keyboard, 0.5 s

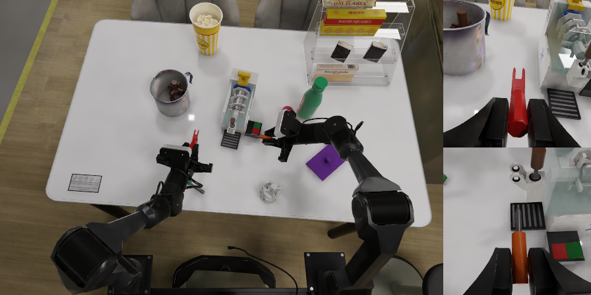R 153 850 382, -74 65 20, 26 0 96, 11. L -83 841 343, 22 40 89, 98 -7 -20, 13. Camera 978, 1 92 38, 100 -1 0

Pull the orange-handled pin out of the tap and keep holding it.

R> x11 L> a64 f34 w18 k28 j6 x13
